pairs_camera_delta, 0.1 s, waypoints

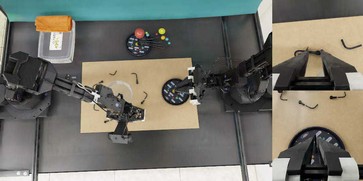R 175 -7 1058, -86 16 49, 0 -95 30, 1. L -31 117 1060, 13 30 95, -99 -4 15, 20. Camera 1066, -1 -29 -96

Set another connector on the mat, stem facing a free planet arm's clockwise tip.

R: position x=+0 y=+0 z=+0 rotation rx=+0.1 ry=+0.0 rz=+0.2 grip=-1 | L: rotation rx=+0.0 ry=-0.4 rz=-0.6 grip=-5
